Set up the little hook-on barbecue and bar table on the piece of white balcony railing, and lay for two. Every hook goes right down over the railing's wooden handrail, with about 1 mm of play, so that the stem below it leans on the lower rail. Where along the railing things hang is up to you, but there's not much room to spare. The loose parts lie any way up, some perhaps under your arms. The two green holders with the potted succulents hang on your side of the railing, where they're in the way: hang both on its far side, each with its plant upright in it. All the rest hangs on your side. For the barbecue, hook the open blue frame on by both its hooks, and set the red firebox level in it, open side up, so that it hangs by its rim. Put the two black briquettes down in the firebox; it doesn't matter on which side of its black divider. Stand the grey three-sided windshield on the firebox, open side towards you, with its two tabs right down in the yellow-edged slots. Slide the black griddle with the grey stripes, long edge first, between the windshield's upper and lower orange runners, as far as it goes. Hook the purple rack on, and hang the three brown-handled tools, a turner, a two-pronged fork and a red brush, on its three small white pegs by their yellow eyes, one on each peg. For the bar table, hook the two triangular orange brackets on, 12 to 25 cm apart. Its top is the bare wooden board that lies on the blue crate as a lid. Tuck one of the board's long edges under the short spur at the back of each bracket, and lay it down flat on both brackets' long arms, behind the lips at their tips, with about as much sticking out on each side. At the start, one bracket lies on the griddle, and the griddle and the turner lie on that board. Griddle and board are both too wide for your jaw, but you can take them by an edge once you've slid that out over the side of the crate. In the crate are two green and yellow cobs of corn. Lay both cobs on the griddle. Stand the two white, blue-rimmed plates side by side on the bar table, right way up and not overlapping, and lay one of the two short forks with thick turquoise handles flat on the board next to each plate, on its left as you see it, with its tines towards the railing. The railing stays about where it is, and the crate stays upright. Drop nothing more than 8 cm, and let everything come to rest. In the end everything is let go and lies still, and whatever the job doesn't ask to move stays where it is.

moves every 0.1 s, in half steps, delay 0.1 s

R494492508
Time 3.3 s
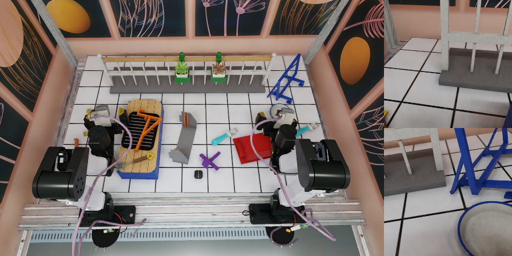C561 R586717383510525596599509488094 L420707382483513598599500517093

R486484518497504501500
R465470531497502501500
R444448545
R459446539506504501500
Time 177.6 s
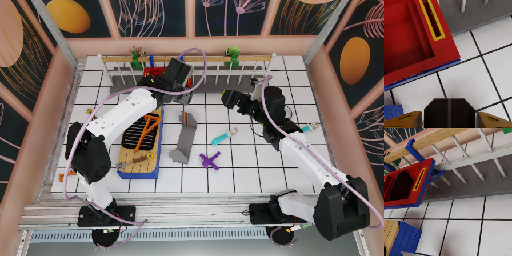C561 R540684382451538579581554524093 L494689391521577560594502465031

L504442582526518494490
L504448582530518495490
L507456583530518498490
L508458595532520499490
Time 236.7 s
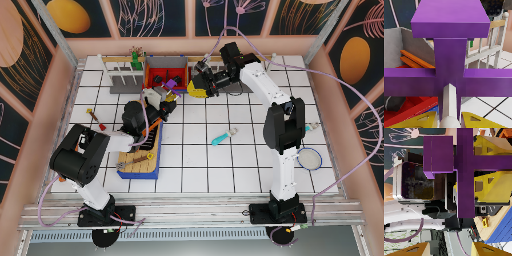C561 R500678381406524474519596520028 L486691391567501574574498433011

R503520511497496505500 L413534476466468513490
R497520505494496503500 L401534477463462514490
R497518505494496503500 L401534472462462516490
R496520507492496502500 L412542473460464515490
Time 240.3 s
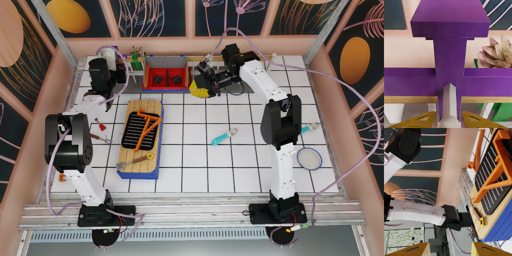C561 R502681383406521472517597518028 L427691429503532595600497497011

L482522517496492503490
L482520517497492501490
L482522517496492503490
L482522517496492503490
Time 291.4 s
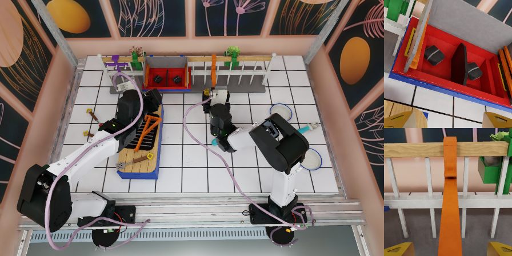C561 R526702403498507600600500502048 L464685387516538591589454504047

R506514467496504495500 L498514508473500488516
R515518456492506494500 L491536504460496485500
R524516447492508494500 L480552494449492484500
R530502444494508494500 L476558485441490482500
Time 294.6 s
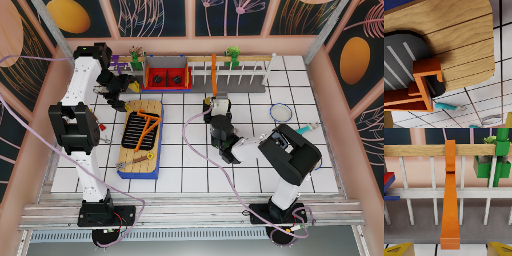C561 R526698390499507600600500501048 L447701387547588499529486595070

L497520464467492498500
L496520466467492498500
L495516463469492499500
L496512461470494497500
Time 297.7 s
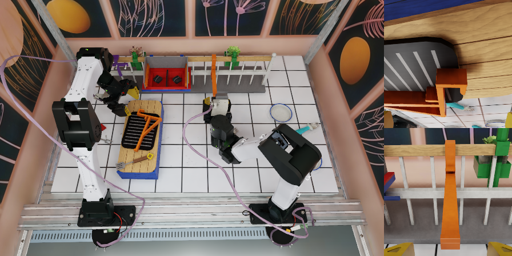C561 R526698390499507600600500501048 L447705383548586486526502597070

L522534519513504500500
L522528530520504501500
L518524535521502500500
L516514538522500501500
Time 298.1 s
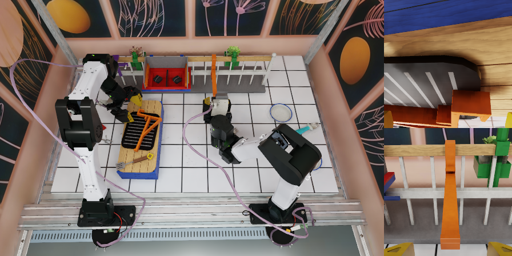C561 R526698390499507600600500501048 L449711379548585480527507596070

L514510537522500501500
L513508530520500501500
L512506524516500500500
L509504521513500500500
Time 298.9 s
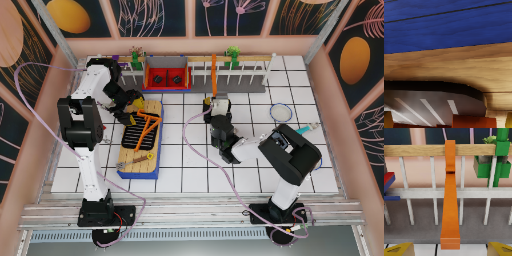C561 R526698390499507600600500501048 L450716379548585479527508596070

L507494529518500501500
L507494529520500501500
L505494528518500501500
L505494525517500502500
L501494519513502500500
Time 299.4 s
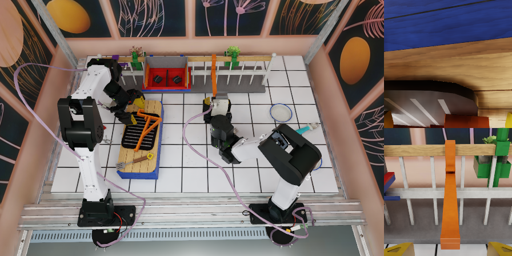C561 R526698390499507600600500501048 L451716380549585481526506596070

L499494515511502501500
L497496510508502502500
L495496504
L496496503
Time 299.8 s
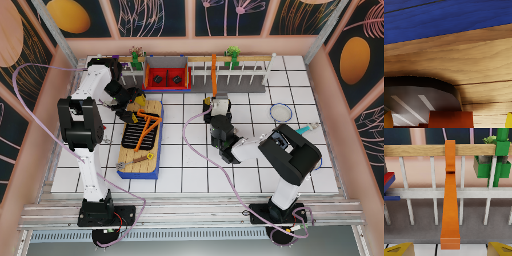C561 R526698390499507600600500502048 L451715382549586486526501596070

L496498498
L497498496
L497498496
L497498496
L497496496
L499498497
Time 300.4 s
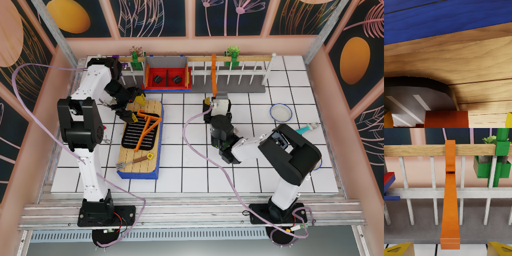C561 R526698390499507600600500501048 L451715383548586486527500596070

L500498496
L500498496
L499498497
L500498496
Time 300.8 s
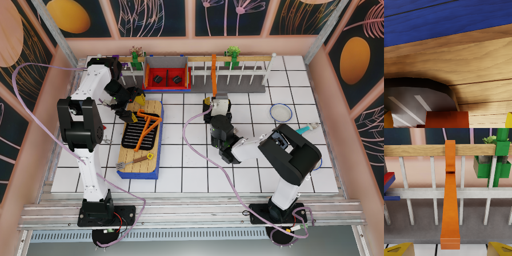C561 R526698390499507600600500502048 L451715383548587487527500596070

L500498496
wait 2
L499498497498498499460
L500498496498498499460
L502498496498498499461
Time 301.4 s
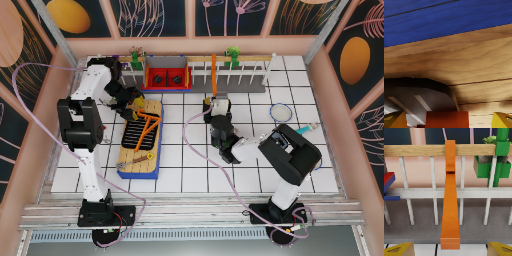C561 R526698390499507600600500502048 L451715383548587487527500596042

L502500496498500499481
L500502496496498498487
L499502497496498498487
L502502496496500498487
L504502497
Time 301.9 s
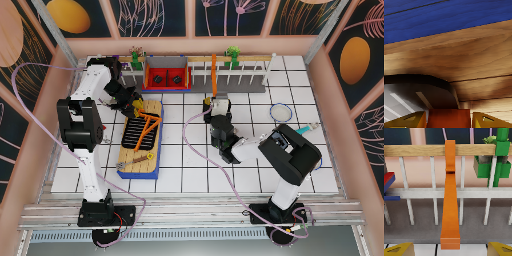C561 R526698390499507600600500502048 L451715383548587487527500596026

hold
hold
hold
hold
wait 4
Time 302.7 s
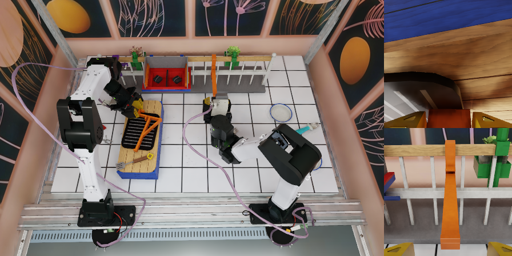C561 R526698390499507600600500502048 L451715382548587486527501596026

hold
hold
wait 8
R493490496501498494488 L499486497497498501490
R487478491504498488488 L500470496
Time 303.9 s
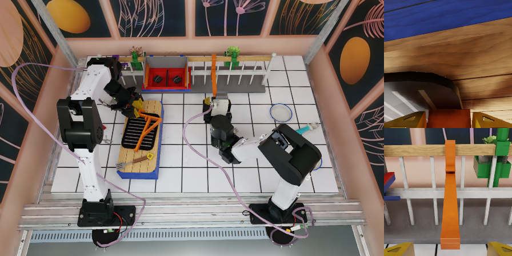C561 R526698390499507600600500502048 L451715382548586486527500596026

R470456479509494480494 L500452491496496500490
R458440473513494468500 L499444488495494497490
R448418461518492462500 L504430484496486495490
R442400455523494460500 L511418483497480494490
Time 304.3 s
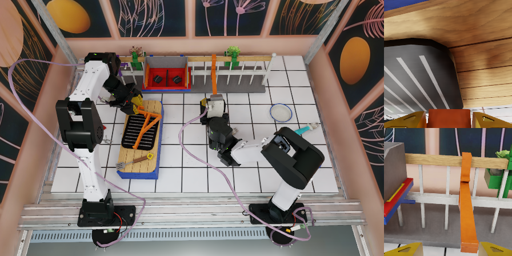C561 R520693386493503600599492508037 L451708383549586486527500596026

R441386446528496461500 L526404494504470493490
R444382438531496460500 L540386506514462491490
R456394438529500463500 L551390511517460489490
R468404442526502469500 L562400515518460487490
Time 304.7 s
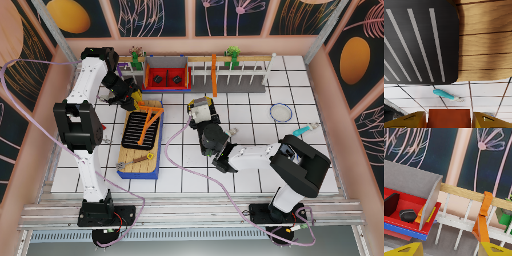C561 R510681377484495599596475514037 L453702383552585489517503599026

R476410448523504474500 L565418523519462485490
R476416447521504473500 L566440524516466486490
R476420444520504475500 L569454519512468486490
R478428447519504476500 L563462513509472487490
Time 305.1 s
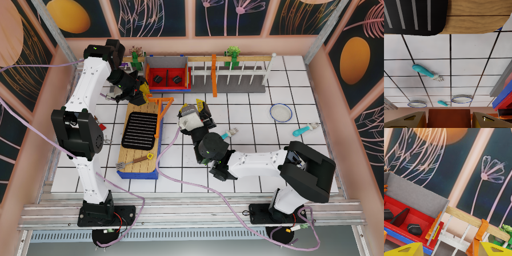C561 R503671366478487597590458515037 L463691383556583501502498600026

R470442445517504473500 L561464505509478487490
R465452443517504468500 L556464498511482488490
R473460456514504474500 L539464498512486490490
R469480461513504468500 L525462504515490492490
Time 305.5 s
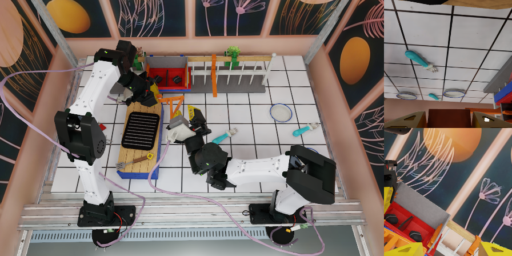C561 R497663354471483594581443514037 L473691382559581503492502600026

R461498463511506463500 L510464510515492492490
R452510458512506456500 L504468509517494493490
R444526461512506452500 L504468509517496493490
R450538471512510448500 L503468506516496495490
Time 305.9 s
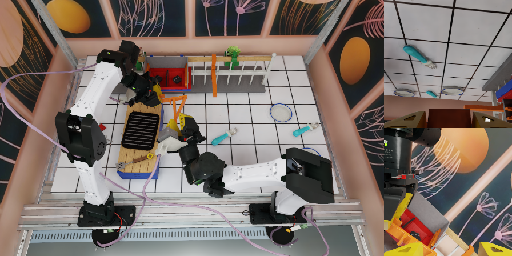C561 R492662348468483593572432512037 L475690382559581504490503600026

R457538479512512448500 L503468506514496494490
R464534483513514450500 L503478506511498497490
R468534487513514450500 L503492506505498498490
R471536491513516450500 L502504505
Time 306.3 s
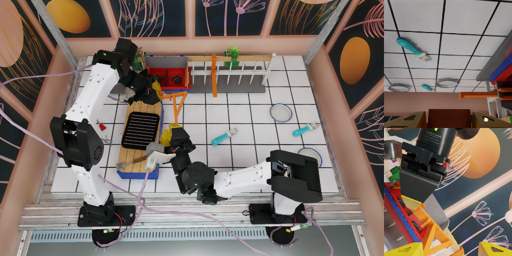C561 R485670342465487593549413506037 L475686382561579510488496599026

R472540494513516450500 L501508503
R473540495513516450500 L502506501
R476542494511516449500 L500506500
R480542494510518451500 L500504500
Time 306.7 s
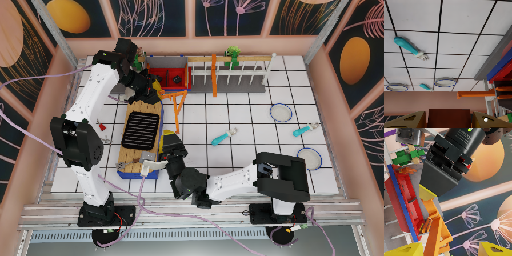C561 R482676340467490594526403498037 L475686383561579511488496599026

R482542495509518453500 L500504500
R494542503507520456500 L500504500
R504542509506524460500 L500504500
R518534521503526470500 L500504500
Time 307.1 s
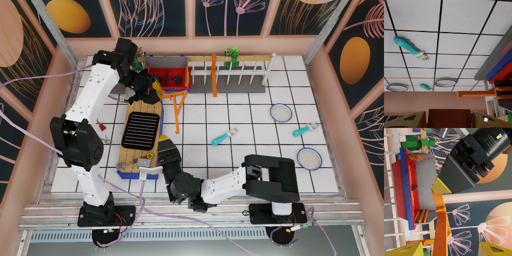C561 R481681339471492595503400493037 L475686383561579511488495599026

R523530528502526476500
R526524532501524482500
R524526531500522487500
R521528529500520487500
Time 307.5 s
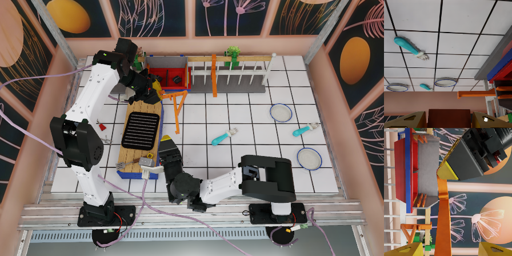C561 R484683341479494598493401492037 L476686383561579511488496599026

R519526524499516488500
R517522518498512490500
R520520518498512490500
R523518517498512490500
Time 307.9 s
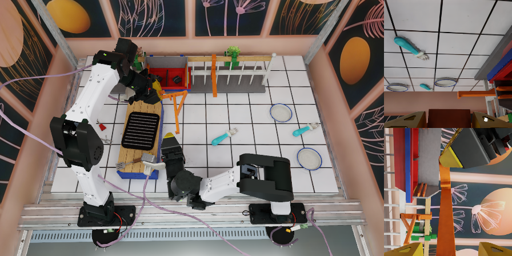C561 R486684343484494599491401492037 L476686383561579511488496599026

R525514518498512492500
R519512515499510493500
R516508513498508495500
R512506511498506495500
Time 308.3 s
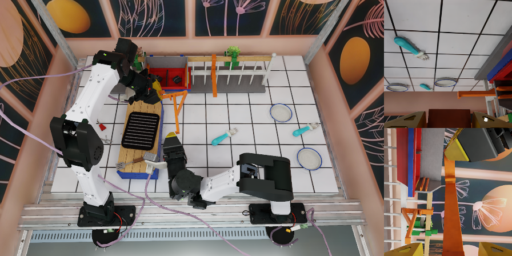C561 R488685344487495599489401493037 L476686383561579511488496599026

R512506511498506495500
R512506511498506495500
R512508511498506495500
R509508509500506496500
R504506505
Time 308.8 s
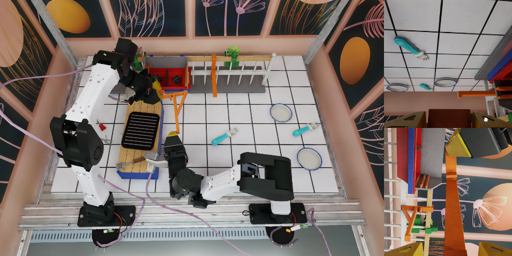C561 R489685345488495599488401494037 L476686383561579511488496599026

hold
hold
hold
hold
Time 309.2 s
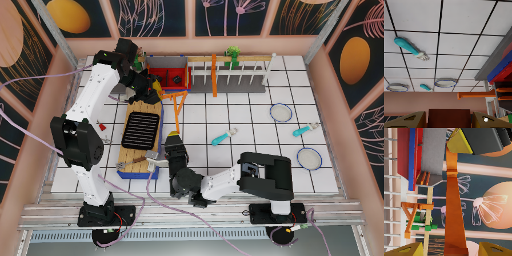C561 R490685345490495599486401494037 L476686383561579511488496599026

R497504501
R497506501
R497508501
R497508501
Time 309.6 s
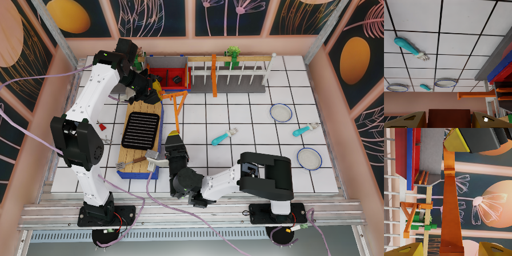C561 R490685345490495599487401493037 L476686383561579511488496599026

R497508501
R498504499
hold
hold
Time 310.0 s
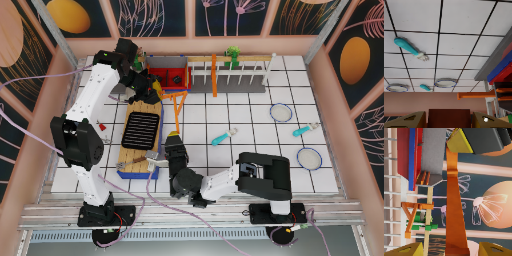C561 R490686345490495599487401493037 L475686383561579511488496599026

hold
R492496514498492495500
R485492528498486490500
R484482543498486495500
R487466545499486502500
R488456539499488511500
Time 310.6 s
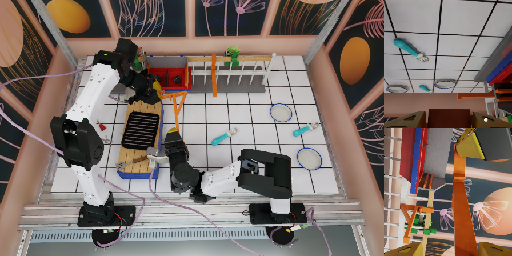C561 R490687350488496599481402494037 L475686383560579511488496599026

R486452531501490514500 L503496499
R488456523501492514500
R491462516501494514500 L503496499
R495466513501496512500 L503496499
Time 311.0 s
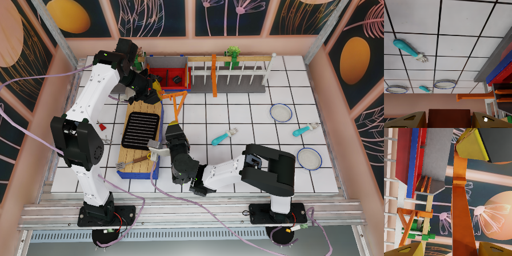C561 R490687356488497599480402494037 L475687383560579511488495599026

R498468512501498512500
R498470512501500512500
R499472515502500513500
R500472513501500512500
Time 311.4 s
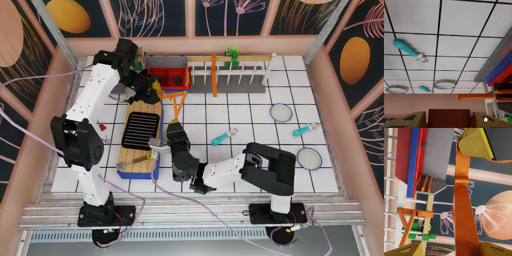C561 R491687358488497599480402495037 L475687383560579511488495599026

R497472510501500512500
R494474506501500512500
R494474503501498512500
R494474503502498510500
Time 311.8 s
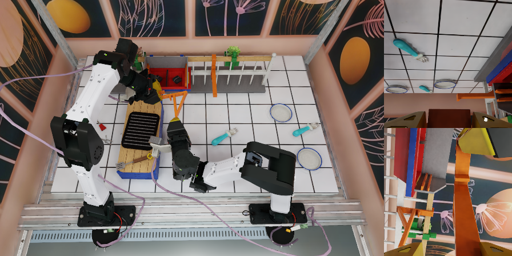C561 R491687359489497599481402495037 L475686383560579511488495599026

R494476503502498510500
R495476502502498510500
R496480500501498507500
R496486498
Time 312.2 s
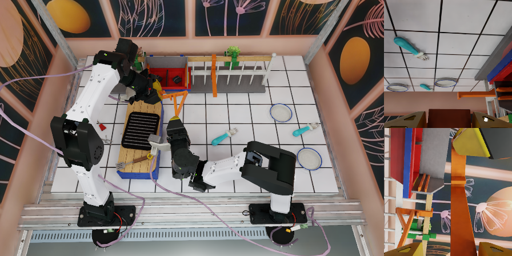C561 R491685360490496599484401495037 L476686383561578511488496599026

R498488499
R499488497
R499490497
R501494498
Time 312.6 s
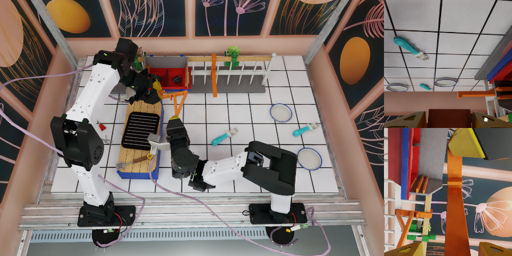C561 R491684359489496599485401495037 L476686383561578511488496599026

hold
hold
hold
R500500500500500500470
